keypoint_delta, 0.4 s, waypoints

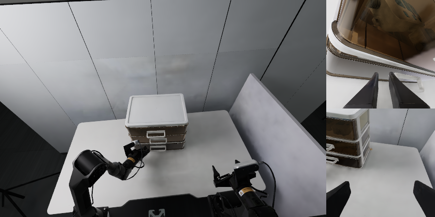R 254 654 249, -13 46 88, 98 -9 19, 100. L -138 845 437, 39 45 81, 78 -63 -3, 16. Camera 920, -2 74 67, 100 3 0

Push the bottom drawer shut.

R500500500500500500500500500 L457468439545460499458532504
